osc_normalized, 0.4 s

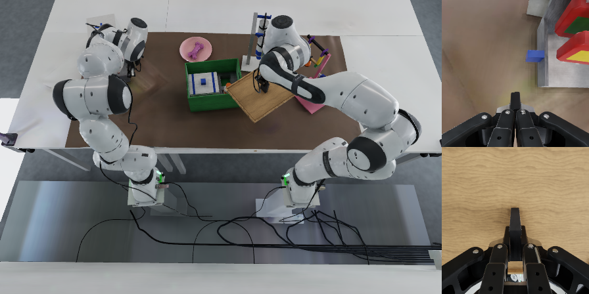R 358 -187 274, 3 -2 -100, 59 -81 3, 13. L 504 511 122, -10 42 -90, 96 28 2, 1. Camera -310 20 1193, 36 -1 -93, 1 -100 1

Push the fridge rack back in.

[0.129, 0.327, -0.014, 0.000, -0.005, -0.201, 1.00, -0.127, 0.215, -0.194, -0.328, -0.225, -0.024, 1.00]
